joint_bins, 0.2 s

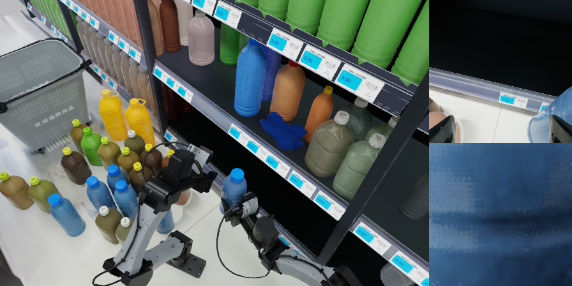R joints 64 68 27 44 10 0, 194 103 269, 59 81 6, 81 -59 -1, 75. L joints -8 43 81 -71 0 0, 187 204 373, 83 -12 -54, -14 -99 1, 72. Camera -344 -78 1197, 59 28 -75, 42 -91 0

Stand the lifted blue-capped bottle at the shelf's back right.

124 136 134 127 144 126 91 159 129 128 120 127 128 188
